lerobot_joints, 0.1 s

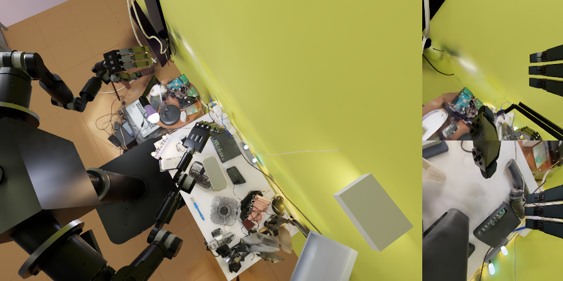R joints 117 -83 -113 -48 15 -5 -25, 495 -27 97, 4 -25 -97, -100 6 -5, 101, tips -111 -47 142, -150 -161 134, -124 -180 134, -98 -200 127. L joints -72 -79 -159 72 -138 -111 -36, 416 444 295, 78 2 -63, 63 -1 78, 114, tips -112 42 144, -161 174 130, -136 196 129, -109 216 121. Camera 393 -329 1278, 13 22 -97, 85 -52 0
{"right_j1.pos": 117.1, "right_j2.pos": -83.4, "right_j3.pos": -112.6, "right_j4.pos": -47.9, "right_j5.pos": 14.9, "right_j6.pos": -5.5, "right_j7.pos": -25.0, "right_grip.pos": 88, "right_thumb_x.pos": -111.2, "right_thumb_y.pos": -47.0, "right_thumb_z.pos": 141.6, "right_index_x.pos": -150.2, "right_index_y.pos": -160.8, "right_index_z.pos": 133.9, "right_middle_x.pos": -123.8, "right_middle_y.pos": -180.4, "right_middle_z.pos": 133.8, "right_ring_x.pos": -98.3, "right_ring_y.pos": -200.0, "right_ring_z.pos": 126.9, "left_j1.pos": -72.2, "left_j2.pos": -78.7, "left_j3.pos": -158.7, "left_j4.pos": 71.7, "left_j5.pos": -137.5, "left_j6.pos": -111.1, "left_j7.pos": -35.9, "left_grip.pos": 100, "left_thumb_x.pos": -111.6, "left_thumb_y.pos": 41.5, "left_thumb_z.pos": 143.9, "left_index_x.pos": -160.6, "left_index_y.pos": 174.1, "left_index_z.pos": 130.0, "left_middle_x.pos": -135.8, "left_middle_y.pos": 196.5, "left_middle_z.pos": 129.2, "left_ring_x.pos": -109.5, "left_ring_y.pos": 215.8, "left_ring_z.pos": 121.3}

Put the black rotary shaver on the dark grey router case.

{"right_j1.pos": 118.7, "right_j2.pos": -89.6, "right_j3.pos": -101.0, "right_j4.pos": -40.5, "right_j5.pos": 25.2, "right_j6.pos": -6.8, "right_j7.pos": -39.0, "right_grip.pos": 88, "right_thumb_x.pos": -110.8, "right_thumb_y.pos": -46.9, "right_thumb_z.pos": 141.7, "right_index_x.pos": -150.0, "right_index_y.pos": -160.6, "right_index_z.pos": 134.0, "right_middle_x.pos": -123.4, "right_middle_y.pos": -179.9, "right_middle_z.pos": 133.9, "right_ring_x.pos": -98.3, "right_ring_y.pos": -200.0, "right_ring_z.pos": 126.9, "left_j1.pos": -72.3, "left_j2.pos": -78.8, "left_j3.pos": -158.7, "left_j4.pos": 72.3, "left_j5.pos": -137.5, "left_j6.pos": -110.8, "left_j7.pos": -36.3, "left_grip.pos": 100, "left_thumb_x.pos": -111.6, "left_thumb_y.pos": 41.3, "left_thumb_z.pos": 144.0, "left_index_x.pos": -160.5, "left_index_y.pos": 174.0, "left_index_z.pos": 130.1, "left_middle_x.pos": -135.3, "left_middle_y.pos": 195.8, "left_middle_z.pos": 129.5, "left_ring_x.pos": -108.8, "left_ring_y.pos": 214.9, "left_ring_z.pos": 121.7}
